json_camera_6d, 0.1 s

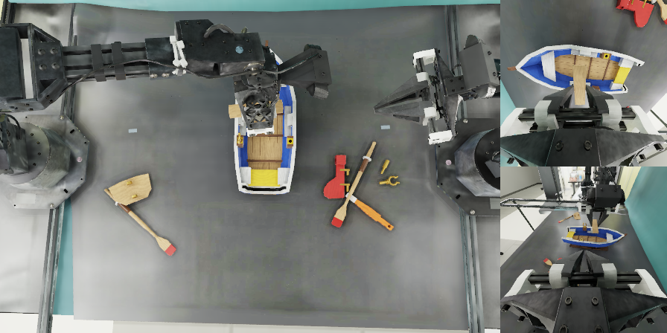R 228 -101 663, -92 17 34, -12 -98 17, 2. L 12 -114 733, 6 21 98, 11 97 -22, 25. Camera 816, -3 -18 -98
{"right": {"position": [0.228, -0.101, 0.663], "rotation": [-0.365, -0.111, -0.924, -0.121, -0.979, 0.165], "gripper": 0.002}, "left": {"position": [0.012, -0.114, 0.733], "rotation": [0.993, -0.117, -0.032, 0.107, 0.971, -0.216], "gripper": 0.025}}

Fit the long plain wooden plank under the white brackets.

{"right": {"position": [0.228, -0.101, 0.663], "rotation": [-0.365, -0.110, -0.925, -0.122, -0.979, 0.164], "gripper": 0.003}, "left": {"position": [0.025, -0.127, 0.738], "rotation": [0.997, -0.047, -0.063, 0.033, 0.977, -0.209], "gripper": 0.000}}
